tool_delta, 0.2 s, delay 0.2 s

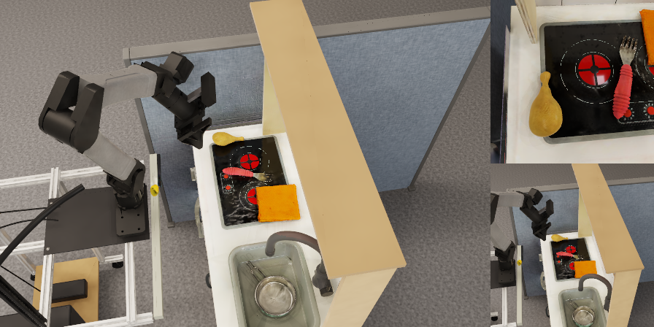R -132 987 812, 59 80 0, 8 -6 -100, 66. Camera 1124, 0 81 59, 100 1 0

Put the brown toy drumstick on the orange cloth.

R512474492498506510499
